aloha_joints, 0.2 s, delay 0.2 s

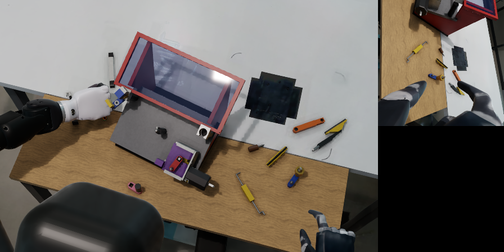R joints -19 -93 66 -49 11 25 -62, 322 -296 219, 63 49 -60, 71 -5 70, 41, tips 2 85 169, 1 144 182, -12 97 120, -32 101 120, -51 103 119. L joints -52 57 -71 16 71 -9 14, 532 286 25, 58 25 -77, 40 -92 0, 25, tips -13 108 156, -14 158 161, 5 116 106, 20 117 104, 41 119 105. Camera -16 -147 1315, 39 13 -91, 31 -95 0
[-0.903, 0.993, -1.239, 0.281, 1.239, -0.160, 0.247, 0.27, -0.013, 0.108, 0.156, -0.014, 0.158, 0.161, 0.005, 0.116, 0.106, 0.020, 0.117, 0.104, 0.041, 0.119, 0.105, -0.339, -1.629, 1.150, -0.853, 0.183, 0.439, -1.074, 0.46, 0.002, 0.085, 0.169, 0.001, 0.144, 0.182, -0.012, 0.097, 0.120, -0.032, 0.101, 0.120, -0.051, 0.103, 0.119]

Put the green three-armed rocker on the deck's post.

[-0.905, 0.994, -1.235, 0.279, 1.239, -0.160, 0.244, 0.00, -0.013, 0.108, 0.156, -0.014, 0.158, 0.161, 0.005, 0.116, 0.106, 0.020, 0.117, 0.104, 0.041, 0.119, 0.105, -0.339, -1.629, 1.150, -0.853, 0.183, 0.439, -1.074, 0.45, 0.001, 0.085, 0.169, 0.001, 0.145, 0.182, -0.012, 0.097, 0.120, -0.032, 0.101, 0.120, -0.051, 0.103, 0.119]
